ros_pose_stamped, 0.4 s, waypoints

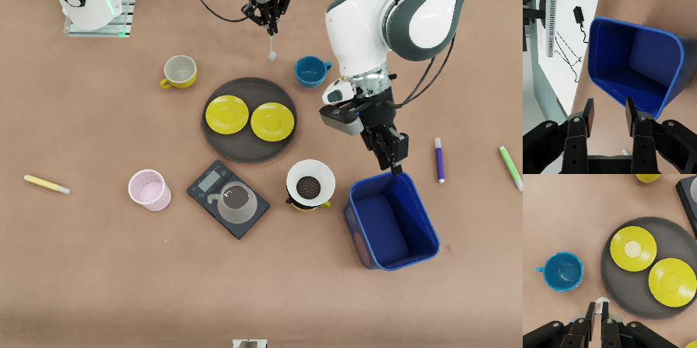R 224 45 234, 26 17 -95, 52 -85 -1, 11. L 599 297 264, 65 37 -67, -58 -33 -75, 38. Camera 880 28 1038, -32 -1 -95, -1 100 0
right_pose: {position: {x: 0.2243, y: 0.0453, z: 0.2343}, orientation: {x: -0.951, y: -0.268, z: -0.149, w: 0.048}}
right_gripper: {position: 0.0111}
left_pose: {position: {x: 0.5990, y: 0.2970, z: 0.2636}, orientation: {x: -0.790, y: 0.458, z: -0.205, w: 0.354}}
left_gripper: {position: 0.0377}

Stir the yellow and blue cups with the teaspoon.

right_pose: {position: {x: 0.2248, y: 0.0881, z: 0.2314}, orientation: {x: -0.926, y: -0.345, z: -0.143, w: 0.050}}
right_gripper: {position: 0.0000}
left_pose: {position: {x: 0.5991, y: 0.2969, z: 0.2636}, orientation: {x: -0.789, y: 0.458, z: -0.205, w: 0.354}}
left_gripper: {position: 0.0376}
